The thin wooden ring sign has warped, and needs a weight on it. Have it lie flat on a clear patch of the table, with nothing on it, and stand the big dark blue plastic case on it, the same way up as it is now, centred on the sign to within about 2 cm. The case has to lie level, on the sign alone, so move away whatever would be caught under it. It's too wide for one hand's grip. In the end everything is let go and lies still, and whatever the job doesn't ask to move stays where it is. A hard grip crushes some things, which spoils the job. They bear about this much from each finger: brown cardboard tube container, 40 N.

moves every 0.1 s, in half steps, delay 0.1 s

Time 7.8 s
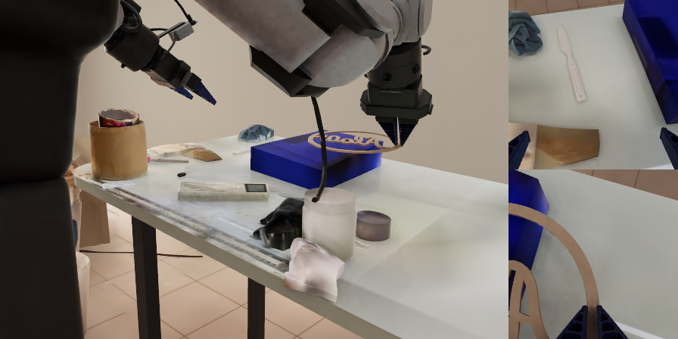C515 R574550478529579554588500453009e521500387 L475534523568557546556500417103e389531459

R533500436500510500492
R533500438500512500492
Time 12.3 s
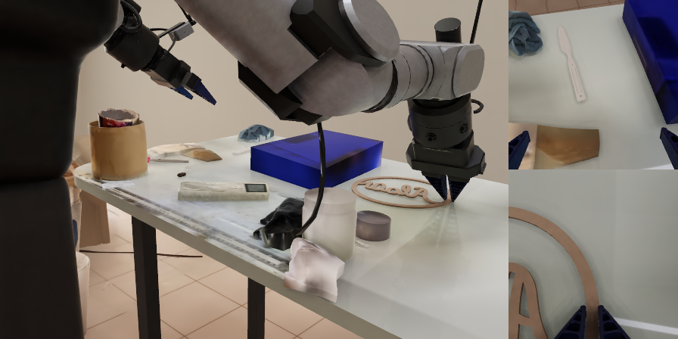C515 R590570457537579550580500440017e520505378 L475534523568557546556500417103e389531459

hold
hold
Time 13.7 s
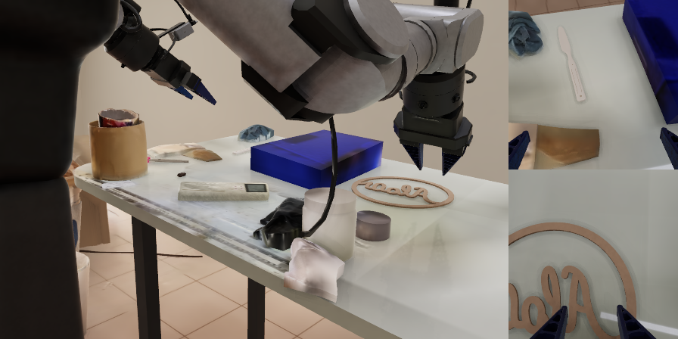C515 R581557461528577557583510445044e521505375 L475534523568557546556500417103e389531459

R456462550517488507512
R473472534512492504500
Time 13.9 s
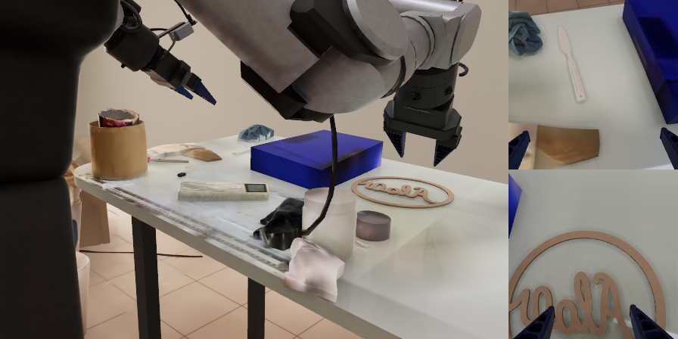C515 R576554466522575562585516450059e520505375 L475534523568557546556500417103e389531459

R475474535509492505521
R463470545513490508520
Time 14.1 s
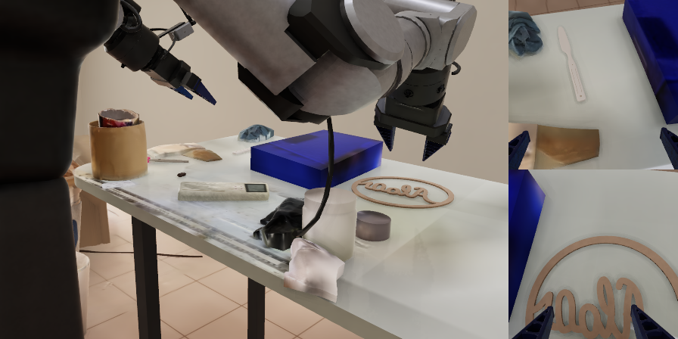C515 R573552469518574565586520453064e520505376 L475534523568557546556500417103e389531459

R454464556517488507512
R473472536512492504500
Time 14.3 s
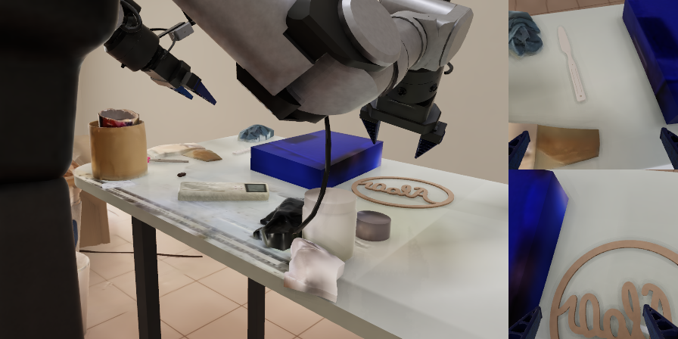C515 R567550474513571569587525458079e519506377 L475534523568557546556500417103e389531459

R475474537512492504518
R465472546513490506518
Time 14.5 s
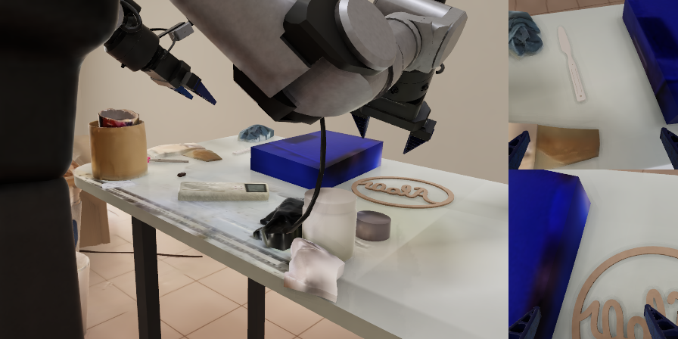C515 R564549477509569572587529461084e519506378 L475534523568557546556500417103e389531459

R456470552515490506511
R475474537512494502500
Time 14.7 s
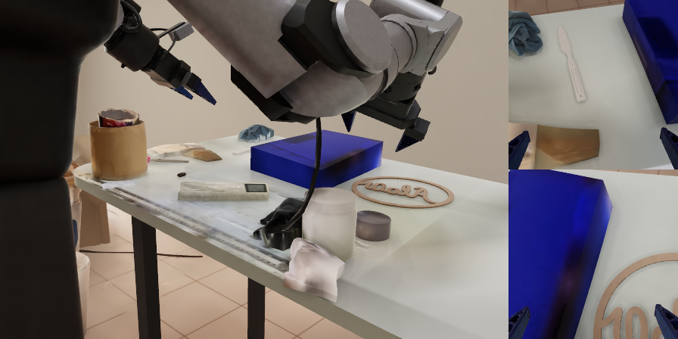C515 R559548481504566575588534466097e518507380 L475534523568557546556500417103e389531459

R481484532508498499506
R483490532506498499506
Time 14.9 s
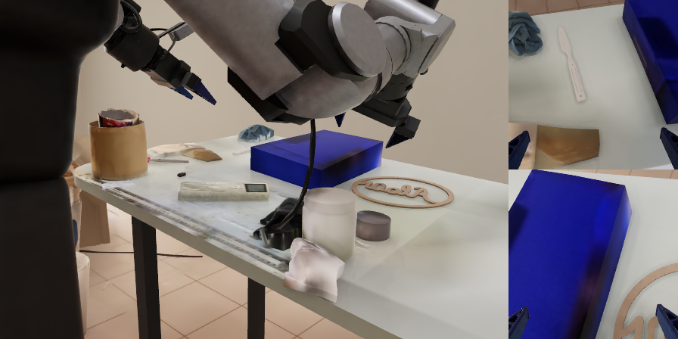C515 R556547485502564577588536468099e517507381 L475534523568557546556500417103e389531459

R481494532
R488490527
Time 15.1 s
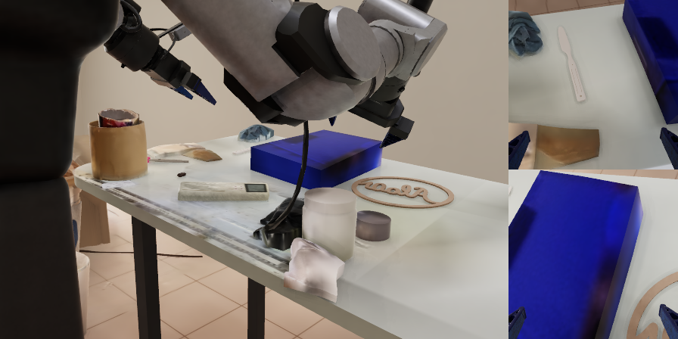C515 R553547487500563577588537469102e516508383 L475534523568557546556500417103e389531459

R493488523
R495488520504500499500
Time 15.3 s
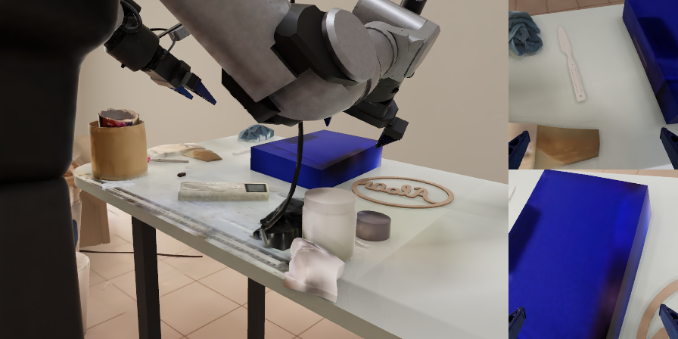C515 R551548489500563577588537470103e515508384 L475534523568557546556500417103e389531459

R498488516
R498488514
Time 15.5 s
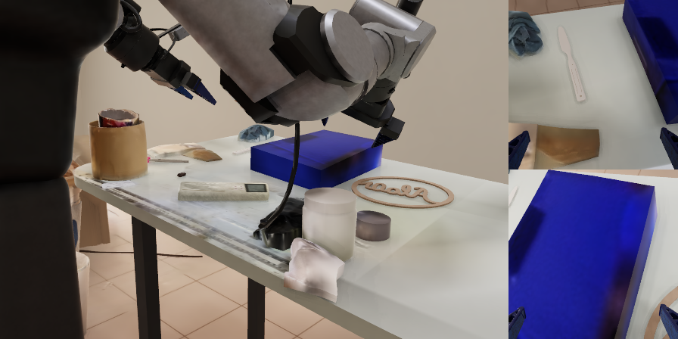C515 R550548490500563578588537470103e515509384 L475534523568557546556500417103e389531459

R500488514e494502513
R500488516e494500515
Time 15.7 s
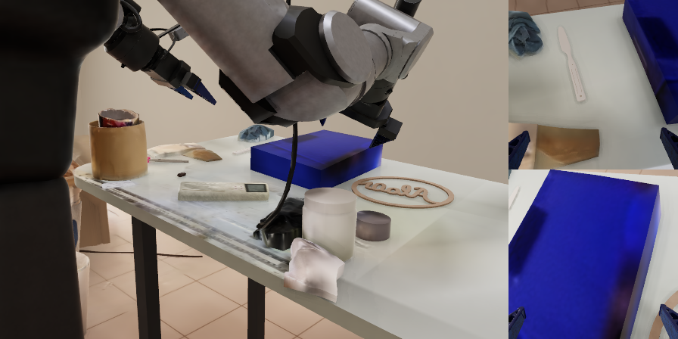C515 R549548491500563578588538470103e514509385 L475534523568557546556500417103e389531459

R498488516504498499500
R503488510
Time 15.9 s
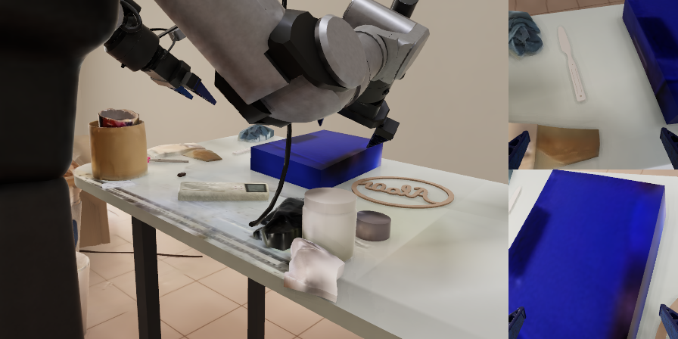C515 R548548492499563578588538470103e513509386 L475534523568557546556500417103e389531459

R507486507
R509484507
